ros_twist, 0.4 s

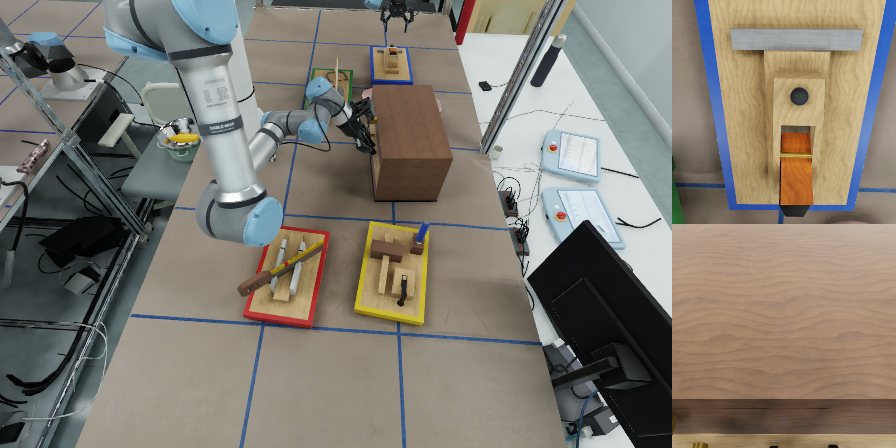R 507 -190 146, 62 5 -79, 7 -100 0, 37. L 616 550 193, 1 -44 -90, 100 2 0, 87. Camera 415 -1131 1006, -2 57 -82, 100 5 1

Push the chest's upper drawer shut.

right_twist: {linear: {x: -0.045, y: -0.004, z: 0.024}, angular: {x: 0.00, y: 0.00, z: 0.00}}
right_gripper: {position: 0.036}
left_twist: {linear: {x: 0.000, y: 0.000, z: 0.000}, angular: {x: 0.00, y: 0.00, z: 0.00}}
left_gripper: {position: 0.088}
